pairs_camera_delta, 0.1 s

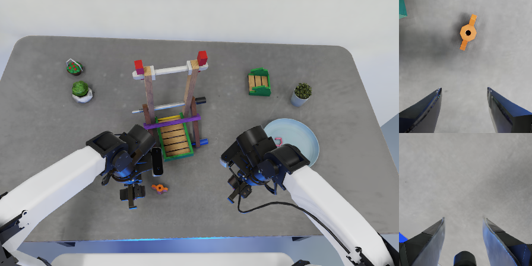R 116 125 754, -17 30 94, 70 -64 33, 37. L -172 133 761, 0 42 91, 16 90 -41, 47. Camera 842, 8 -48 -88

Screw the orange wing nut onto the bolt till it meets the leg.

R: position x=-1 y=+1 z=-3 rotation rx=+0.1 ry=-0.6 rz=+0.0 | L: position x=+24 y=+4 z=+13 rotation rx=-2.2 ry=+2.1 rz=+9.3 grip=+1
